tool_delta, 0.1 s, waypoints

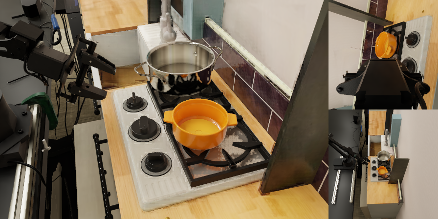R -102 231 369, 89 45 -5, -45 85 -28, 37. Camera 356, -2 62 79, 100 4 0

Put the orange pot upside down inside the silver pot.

R499517542502505528495
